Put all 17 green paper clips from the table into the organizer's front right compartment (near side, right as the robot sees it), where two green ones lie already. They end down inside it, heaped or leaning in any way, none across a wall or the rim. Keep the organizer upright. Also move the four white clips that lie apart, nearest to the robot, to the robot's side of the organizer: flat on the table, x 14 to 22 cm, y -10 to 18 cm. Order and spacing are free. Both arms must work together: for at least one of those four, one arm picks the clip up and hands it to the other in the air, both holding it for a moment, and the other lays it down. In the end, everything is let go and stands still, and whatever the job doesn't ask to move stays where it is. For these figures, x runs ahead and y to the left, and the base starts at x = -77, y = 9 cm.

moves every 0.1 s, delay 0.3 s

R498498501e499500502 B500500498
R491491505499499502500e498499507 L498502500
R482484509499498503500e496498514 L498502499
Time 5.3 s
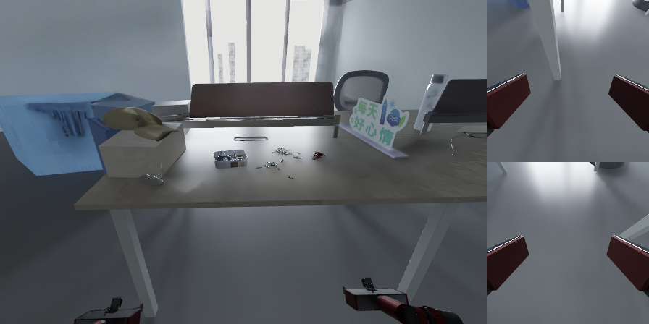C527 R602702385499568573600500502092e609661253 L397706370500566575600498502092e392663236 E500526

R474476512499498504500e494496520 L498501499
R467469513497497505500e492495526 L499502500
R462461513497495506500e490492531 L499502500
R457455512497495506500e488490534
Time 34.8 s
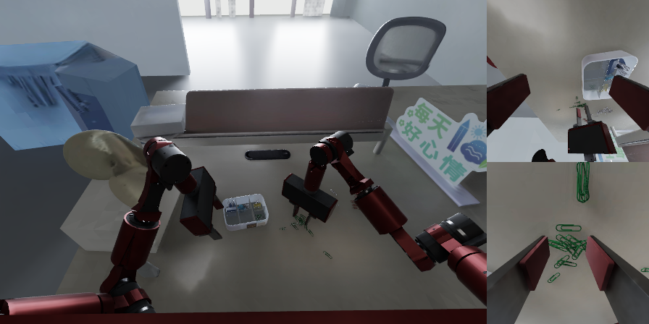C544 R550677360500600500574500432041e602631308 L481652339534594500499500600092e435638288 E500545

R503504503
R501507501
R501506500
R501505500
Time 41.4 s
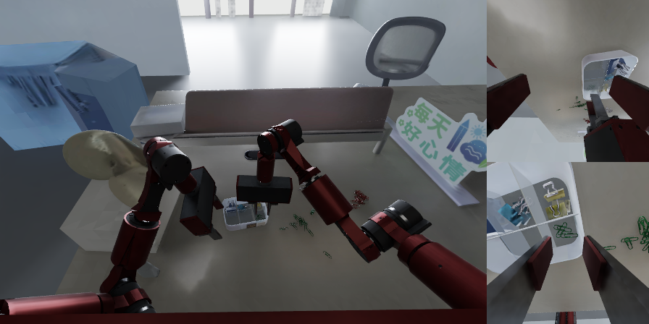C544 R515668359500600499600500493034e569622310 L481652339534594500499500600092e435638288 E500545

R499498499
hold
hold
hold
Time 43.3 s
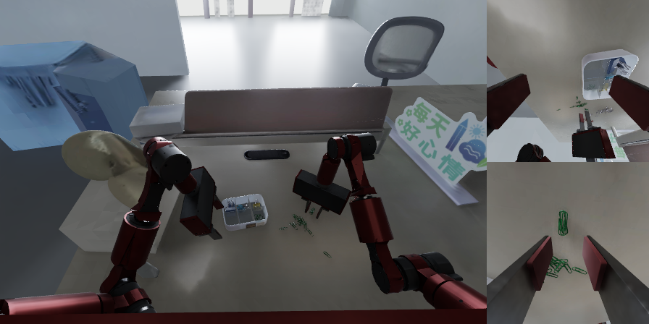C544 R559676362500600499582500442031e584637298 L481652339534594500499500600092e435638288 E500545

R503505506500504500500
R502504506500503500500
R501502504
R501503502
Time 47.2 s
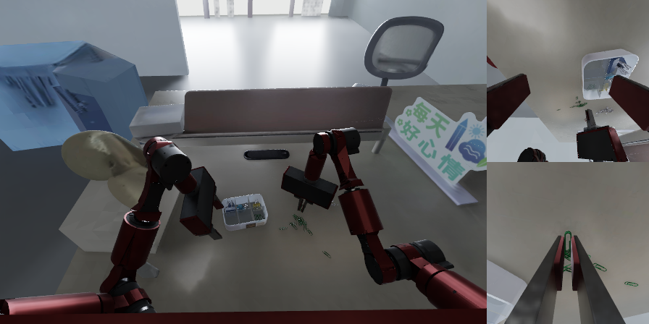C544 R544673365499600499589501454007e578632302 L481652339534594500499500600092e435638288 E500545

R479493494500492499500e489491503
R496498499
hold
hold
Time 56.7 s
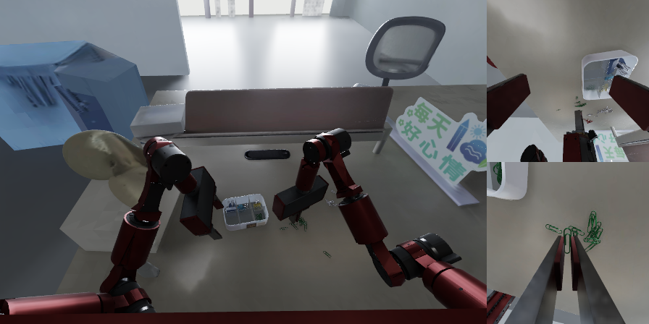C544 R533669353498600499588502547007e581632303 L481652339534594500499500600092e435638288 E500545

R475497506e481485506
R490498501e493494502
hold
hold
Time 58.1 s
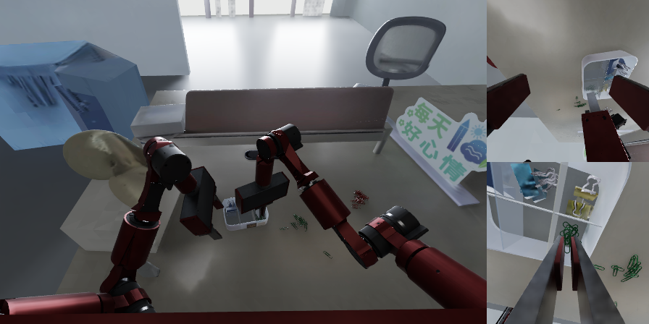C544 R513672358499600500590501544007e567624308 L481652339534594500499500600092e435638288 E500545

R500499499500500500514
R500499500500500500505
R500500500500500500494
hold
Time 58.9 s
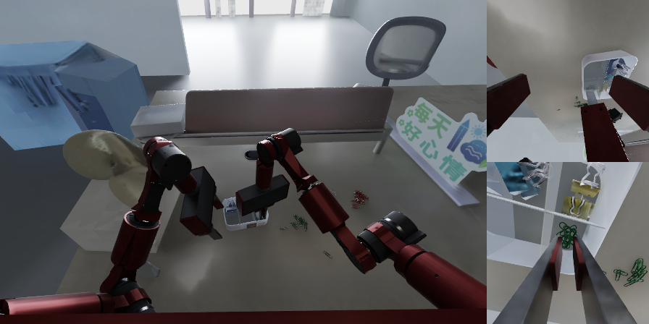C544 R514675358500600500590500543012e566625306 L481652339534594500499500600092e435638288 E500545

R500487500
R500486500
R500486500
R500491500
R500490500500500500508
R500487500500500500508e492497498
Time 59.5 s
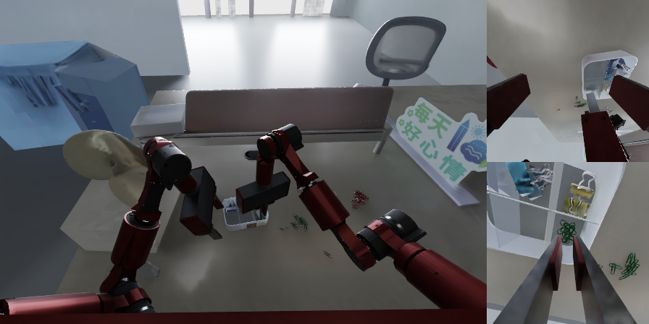C544 R514671358500600499590500544012e566624307 L481652339534594500499500600092e435638288 E500545

R500486501e491497498
R499486500
R500486500
R500492501
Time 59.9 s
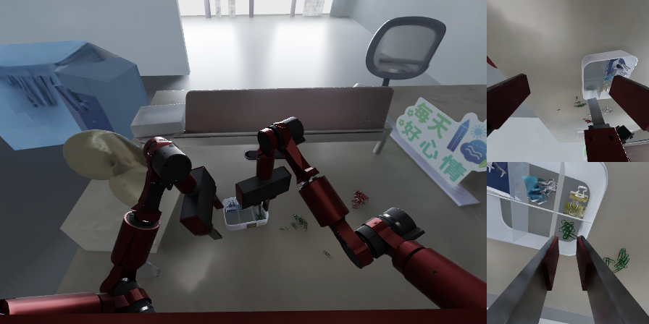C544 R514665358500600500590500543020e565622307 L481652339534594500499500600092e435638288 E500545

hold
hold
hold
R502500500500498500500e503501500
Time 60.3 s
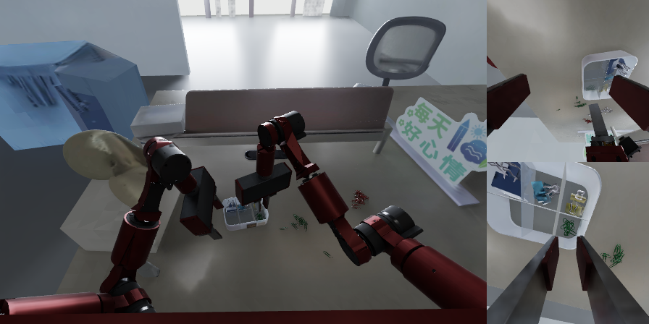C544 R514662358500600500590500544020e564621308 L481652339534594500499500600092e435638288 E500545

R506502501501493500500e509503501
R511504502502487501500e517506503
R517506502502481501500e524508504
R521509500502476500500e530508504
R524511497502473499500e534509503
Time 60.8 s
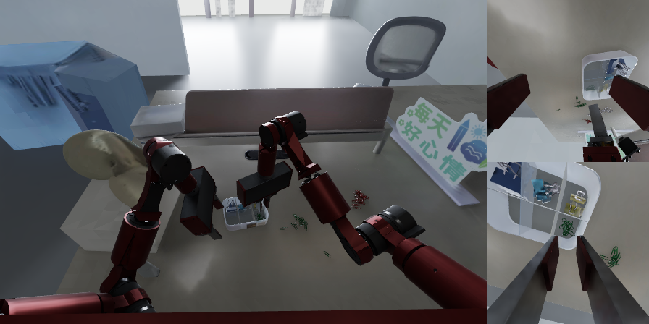C544 R515662359499600501586500551020e566622308 L481652339534594500499500600092e435638288 E500545

R526513494501471499500e536509502
R526515490500470499500e537508501
R526515486499471498500e537507499
R525515484499474498500e533506498
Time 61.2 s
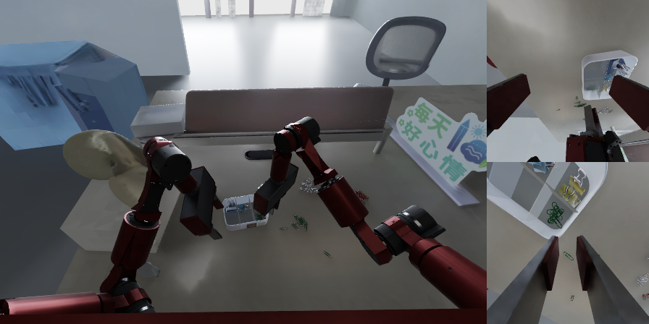C544 R525667357498600503555498583020e581626310 L481652339534594500499500600092e435638288 E500545

R522513485498478499500e529505497
R516510487498483499500e521503498
R509506492499490499500e512501498
R504502497499497500500e505500499
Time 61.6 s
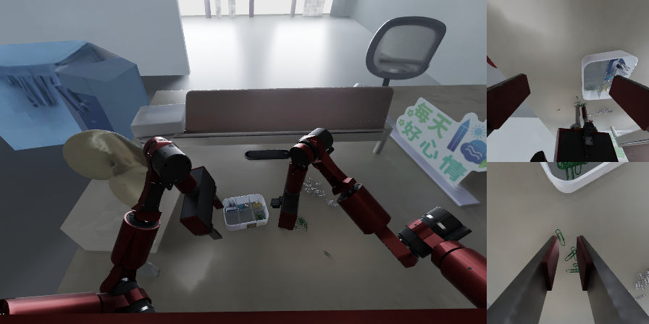C544 R535672352499600501521499598020e593629310 L481652339534594500499500600092e435638288 E500545

hold
hold
hold
hold
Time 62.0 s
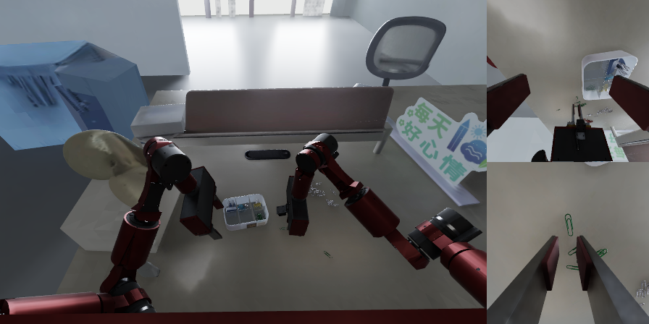C544 R538675349500600500508500600020e598630309 L481652339534594500499500600092e435638288 E500545

R496504501500497500500
R491508502500495500500
R494505501
R494504501500497500500
R492507501500495500500e489505495
R495505500501497500500e490506493
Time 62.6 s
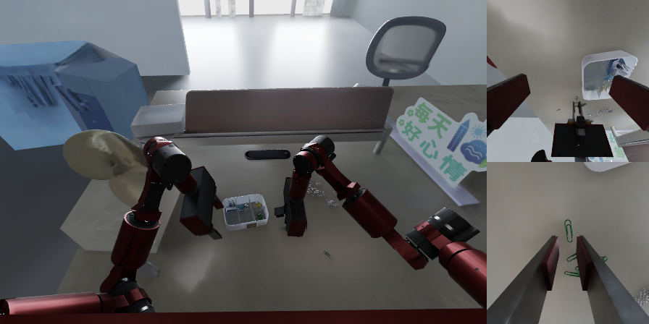C544 R536677349500600499504501600020e597630309 L481652339534594500499500600092e435638288 E500545

R497505499
R499507500
R500506500
R500505500
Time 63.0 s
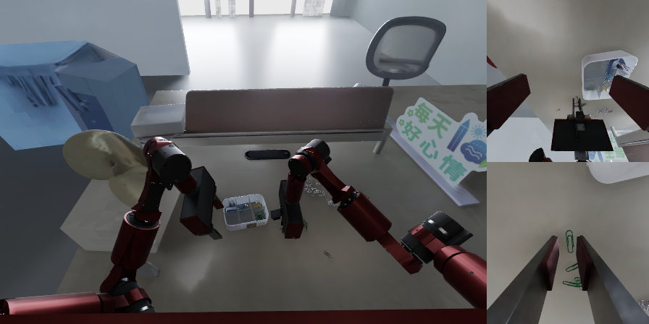C544 R534679349500600500499500600020e595631307 L481652339534594500499500600092e435638288 E500545

R500502500
Re496502497
R500500500500500500495e496502497
R500500500499500500495
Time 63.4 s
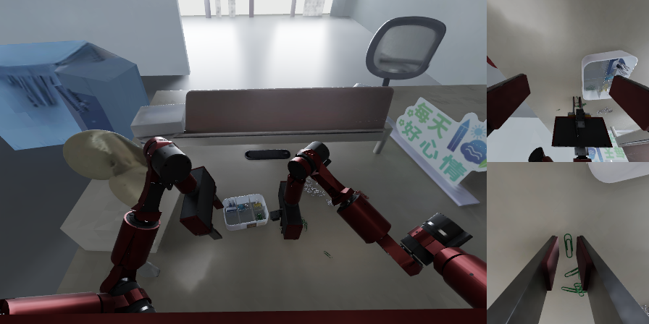C544 R533681350499600500500500600020e594632307 L481652339534594500499500600092e435638288 E500545

R500500500500500500492
R500500500500500500493
R500500500500500500495
R500500501500500500495
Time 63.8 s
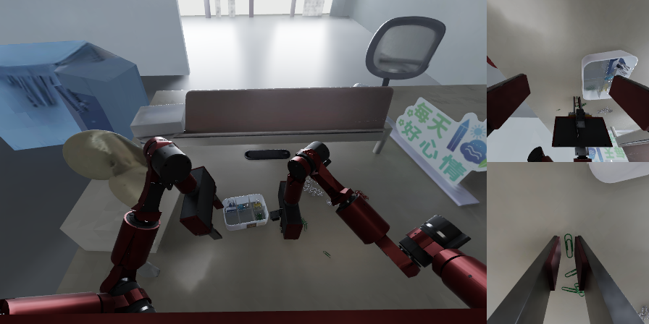C544 R533681350499600500500500600014e593633306 L481652339534594500499500600092e435638288 E500545

R500500500500500500495
R500500500500500500495
R500500500500500500495
R500499500500500500506
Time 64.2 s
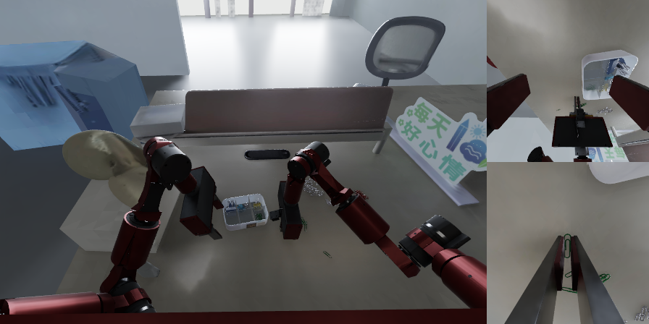C544 R533681350499600500500500600006e593633306 L481652339534594500499500600092e435638288 E500545

R500497500
R500495500
R500491500
R500487500
R500488501
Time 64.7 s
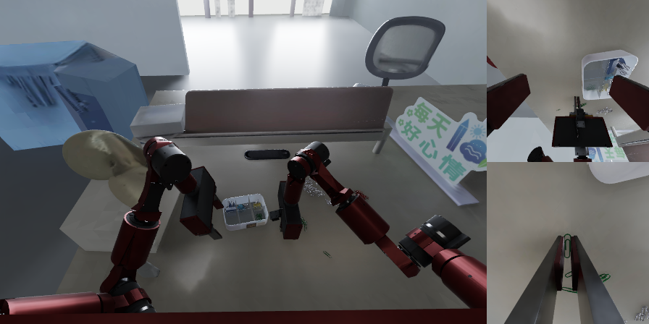C544 R533681349499600500500500600007e593632306 L481652339534594500499500600092e435638288 E500545

R500488501e493499499
R500486500e492500499
R499485500
R500487500
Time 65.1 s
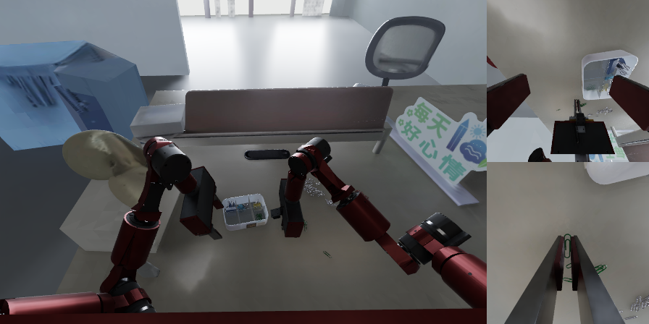C544 R534676350500600500500500600007e593631307 L481652339534594500499500600092e435638288 E500545

R500487501
R500486501
R500485500
R500491500e492500498
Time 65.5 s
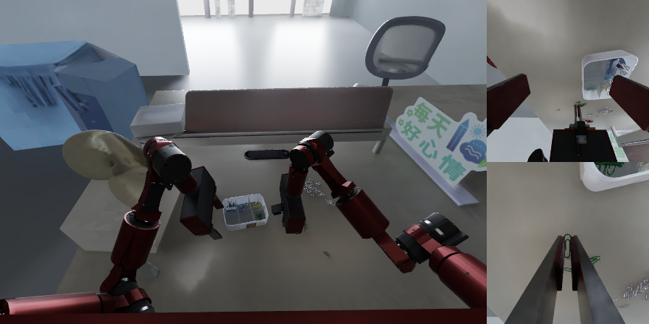C544 R534671349500600499500501600007e591631308 L481652339534594500499500600092e435638288 E500545

R500498501e493503496
R499500500
hold
hold
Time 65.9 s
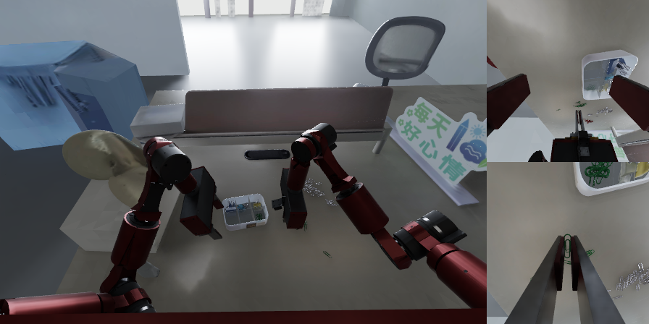C544 R534667350500600500500500600007e589629309 L481652339534594500499500600092e435638288 E500545

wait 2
R498499502500503500500e497499500
R491498508501511500500e489498500
R483498513501520501500e479496499
R477498516501527502500e471495498
R474499516500531501500e466493497
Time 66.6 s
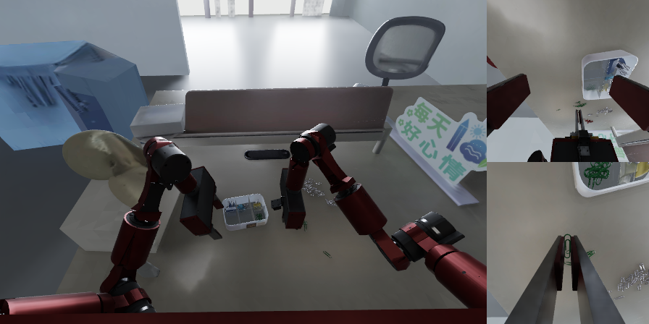C544 R533667350500600500504500600007e587629308 L481652339534594500499500600092e435638288 E500545

R473500512499532501500e464491496
R474502508499530500500e466491495
R477503505499526499500e469491494
R481502501499520499500e476493495
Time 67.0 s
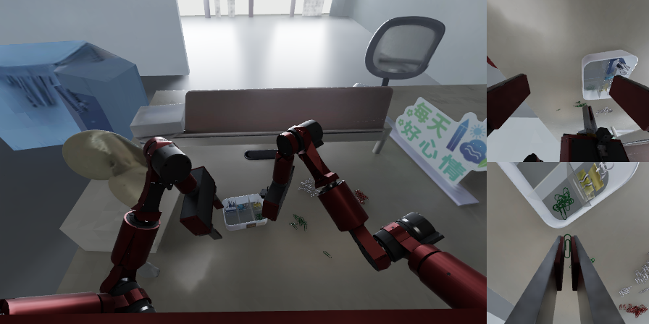C544 R523667357499600501546500589007e575627307 L481652339534594500499500600092e435638288 E500545

R488501499499511500500e486495497
R496500500500503500500e495498498
hold
hold
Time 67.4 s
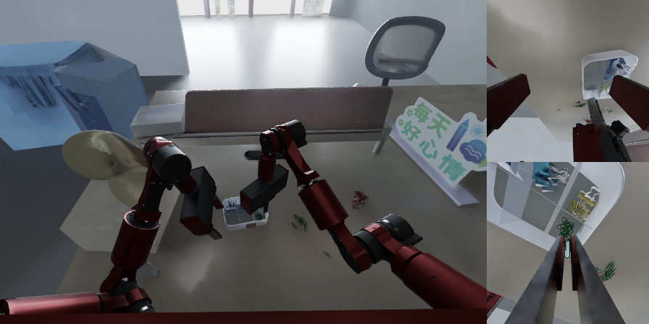C544 R514668358500600499575501566007e563624305 L481652339534594500499500600092e435638288 E500545

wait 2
R499506500
R499512500
R500510499
R500510499
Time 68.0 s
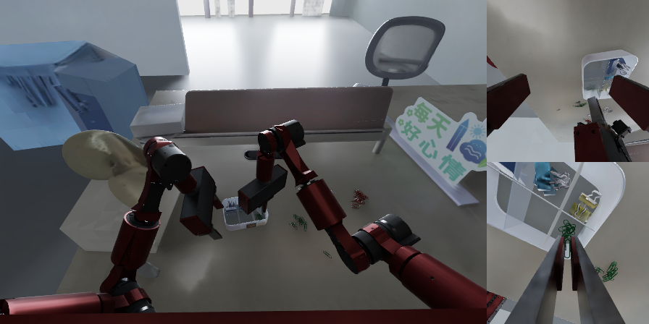C544 R514668359500600500576500566007e562624305 L481652339534594500499500600092e435638288 E500545

R499512500
R499510500
R500504500
hold
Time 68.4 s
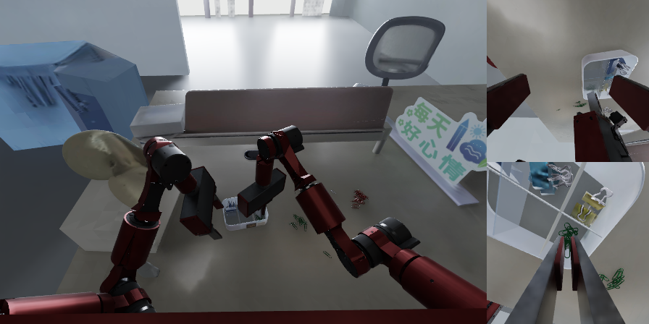C544 R513674359499600500576501565007e562625303 L481652339534594500499500600092e435638288 E500545

R500499500500500500514
R500499500500500500505
R500500500500500500494
hold
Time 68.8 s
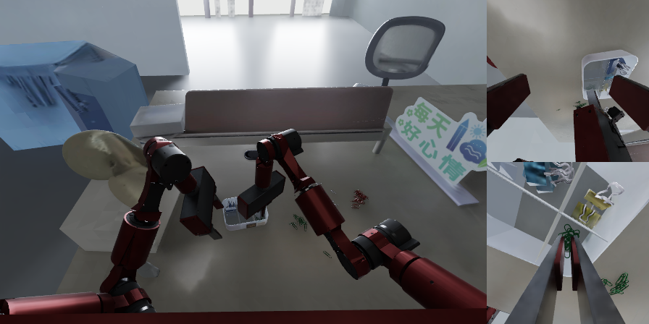C544 R513675359499600500576501565017e562626303 L481652339534594500499500600092e435638288 E500545

hold
hold
hold
R500493500
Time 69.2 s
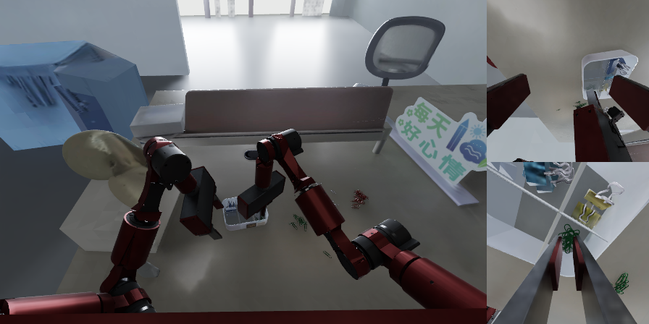C544 R513675359499600500576501565012e562626303 L481652339534594500499500600092e435638288 E500545

R500487500
R500486500e493496499
R500486500e492496499
R499491499
R500491500500500500518
R500487500500500500518
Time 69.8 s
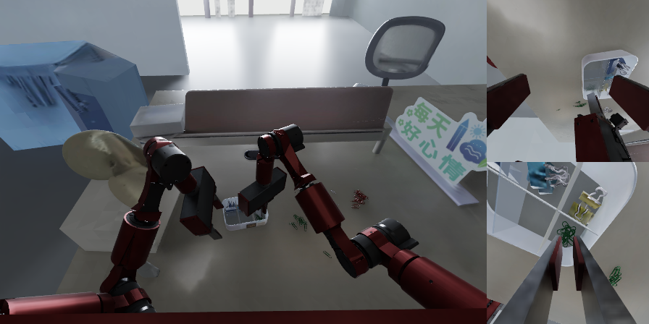C544 R514671359500600500576500565012e561625303 L481652339534594500499500600092e435638288 E500545

R500485500
R500485500
R500487500
R499493500
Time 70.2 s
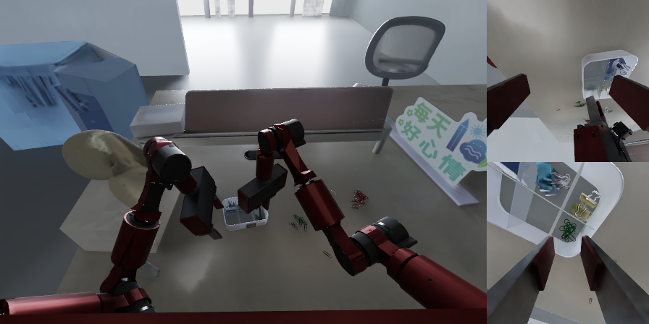C544 R514666359500600499576500565030e560623304 L481652339534594500499500600092e435638288 E500545

R499498501e495499498
Re495499497
hold
hold
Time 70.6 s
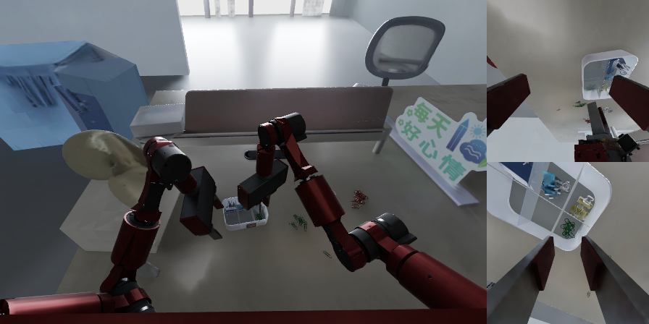C544 R514661359500600500576500565030e559622305 L481652339534594500499500600092e435638288 E500545

hold
R509503500e505506497
R534513499500502501500e517521489
R563525495499504502500e531536479
R580531489499506501500e538541471
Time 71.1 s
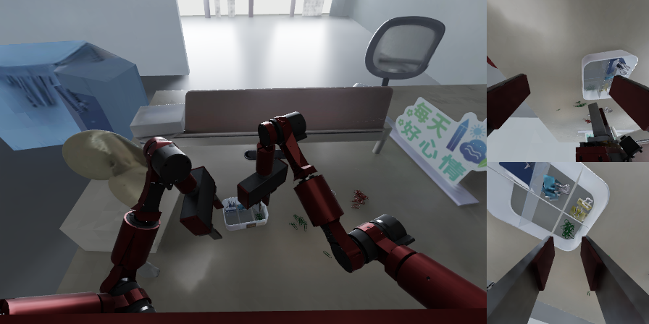C545 R514662359500600500575500566030e561625303 L481652339534594500499500600092e435638288 E500545

R579529485500507498500e536536470
R555519487500505498500e524523478
R523508494e510509491
R504501499
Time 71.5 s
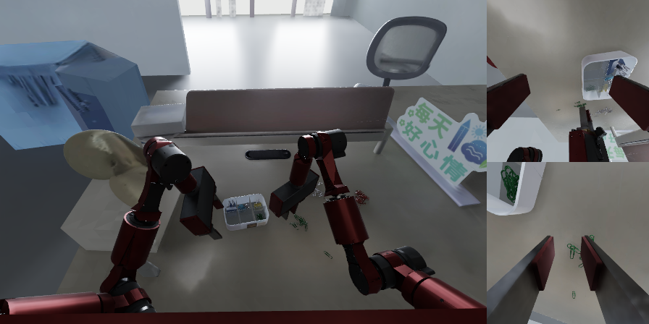C545 R541672356498600500579501561030e571635296 L481652339534594500499500600092e435638288 E500545

hold
hold
hold
R497502504500498500495
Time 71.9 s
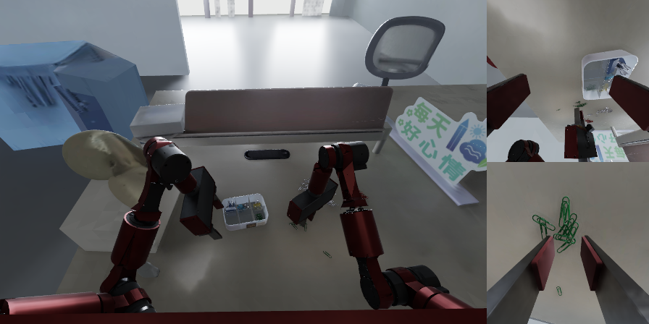C545 R551676354500600500581500558030e576640291 L481652339534594500499500600092e435638288 E500545

R493503508500496500495
R492503508500495500495
R492503508500495500500
R492503509500495500500
R492503508500495500500
R492503509500495500500
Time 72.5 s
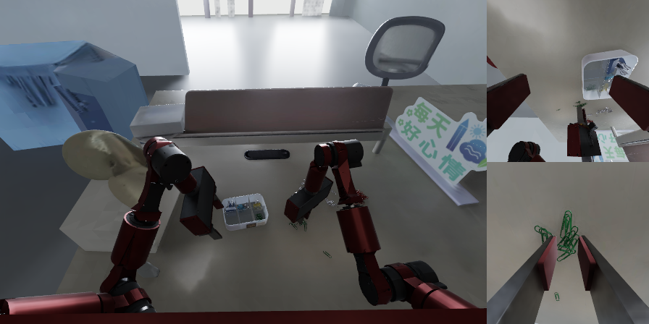C545 R548677357500600500577501564023e575639293 L481652339534594500499500600092e435638288 E500545

R491503510500495500500
R492503508500495500500
R496505504
R499507502
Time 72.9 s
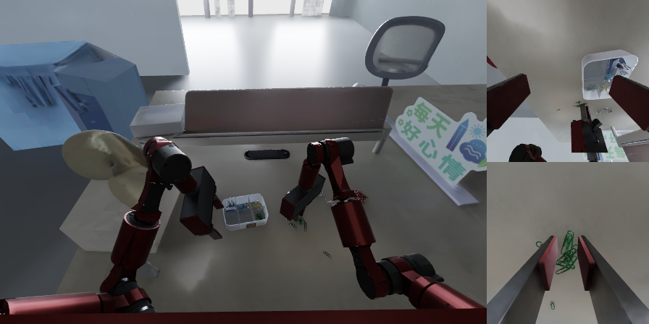C545 R545679361500600500573501569022e574637295 L481652339534594500499500600092e435638288 E500545

R499506500
R499504500
hold
hold
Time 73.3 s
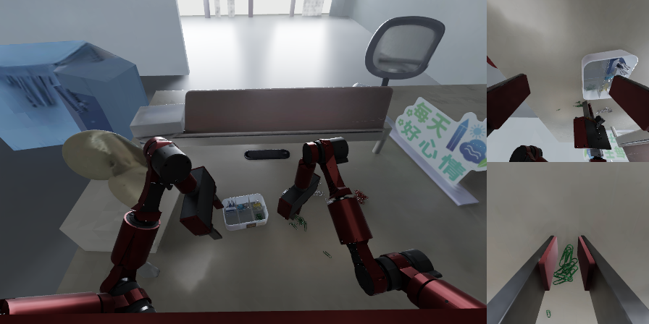C545 R543681363500600500570500571022e573636297 L481652339534594500499500600092e435638288 E500545

R500500500500500500495
R500500500500500500495
R500500499500500500492
R500500499500500500495
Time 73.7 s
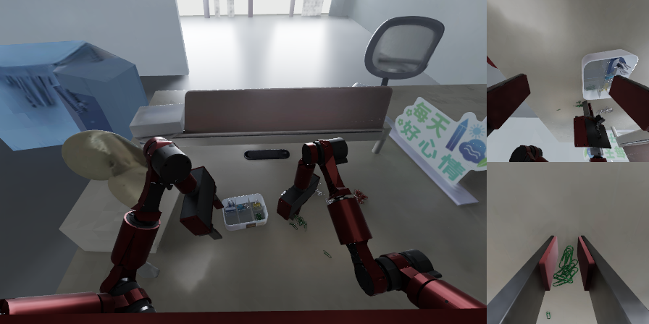C545 R543681363500600500570500571021e573636296 L481652339534594500499500600092e435638288 E500545

R500500500500500500493
R500500500500500500495
R500500500500500500495
R500500499500500500495
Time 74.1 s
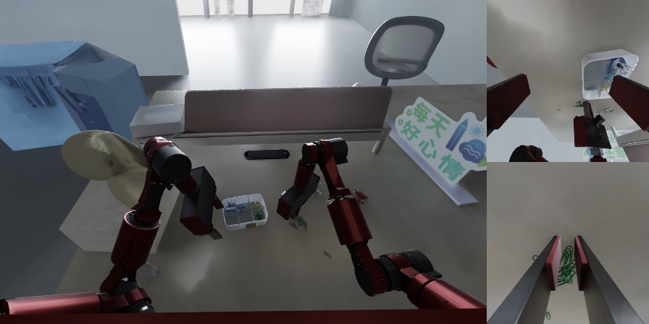C545 R543681363499600500570500571013e573636296 L481652339534594500499500600092e435638288 E500545

R500500499500500499495
R500499500500500499495
R500500499500500500495
R500498499500500500506
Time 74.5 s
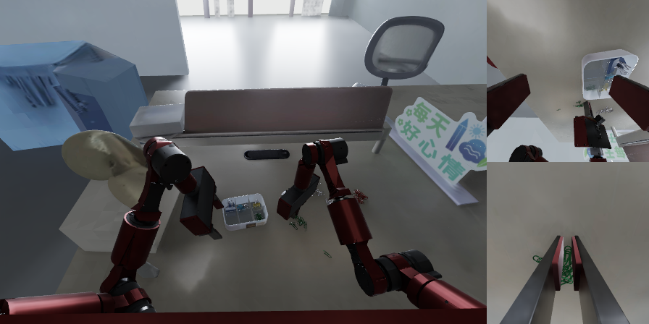C545 R543681363499600500570500571009e573636296 L481652339534594500499500600092e435638288 E500545

R500495500
R501491500
R500487500
R500491500
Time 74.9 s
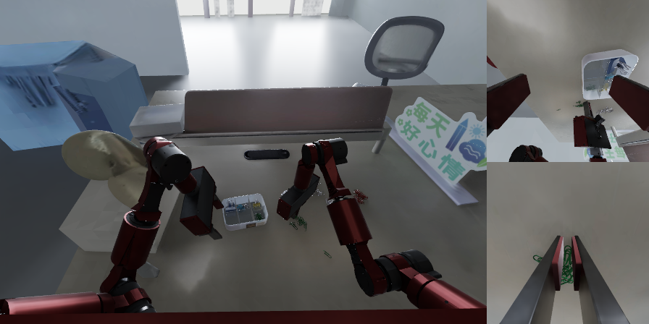C545 R543681363500600500570500571009e573636296 L481652339534594500499500600092e435638288 E500545

R500491500
R500487500
R500486501
R500486500
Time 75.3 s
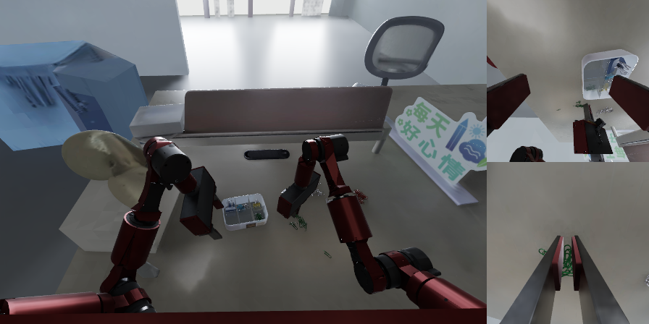C545 R543677362500600500570500572009e573635298 L481652339534594500499500600092e435638288 E500545

R500485500
R500489501
R500495500
hold
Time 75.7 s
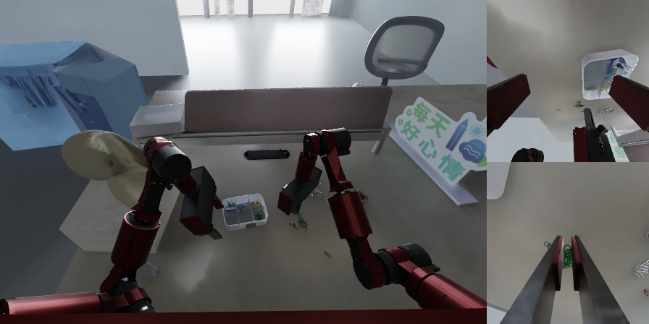C545 R543672362500600500570500572009e573633299 L481652339534594500499500600092e435638288 E500545

hold
hold
R498499501500502500500e498498501
R491498502500506501500e493496501
